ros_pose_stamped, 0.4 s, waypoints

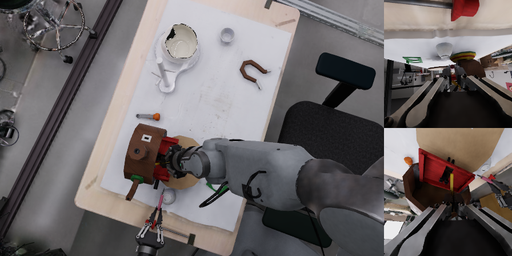R 476 -185 157, 40 36 -85, -75 66 -7, 5. L 393 -58 73, 38 -79 -48, 91 42 3, 9. Camera 399 -233 1037, 8 -11 -99, -78 -62 1
right_pose: {position: {x: 0.4757, y: -0.1850, z: 0.1567}, orientation: {x: -0.405, y: 0.871, z: 0.083, w: 0.266}}
right_gripper: {position: 0.0055}
left_pose: {position: {x: 0.3929, y: -0.0581, z: 0.0735}, orientation: {x: 0.470, y: 0.720, z: -0.266, w: 0.436}}
left_gripper: {position: 0.0094}

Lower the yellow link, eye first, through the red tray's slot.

right_pose: {position: {x: 0.4847, y: -0.1967, z: 0.1489}, orientation: {x: -0.211, y: 0.903, z: 0.085, w: 0.365}}
right_gripper: {position: 0.0000}
left_pose: {position: {x: 0.3931, y: -0.0579, z: 0.0734}, orientation: {x: 0.469, y: 0.720, z: -0.266, w: 0.437}}
left_gripper: {position: 0.0000}
